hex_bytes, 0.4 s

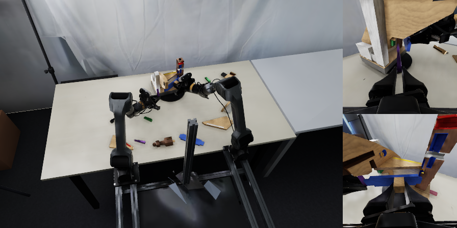R 35 1032 1065, -69 38 62, 67 0 74, 22. L -83 1077 998, 67 25 70, 73 -4 -69, 10. Camera 1146, 0 78 63, 100 0 0

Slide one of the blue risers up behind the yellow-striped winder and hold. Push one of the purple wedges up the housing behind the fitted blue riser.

8497DD88879980B827E7780B80880E800800800FFF
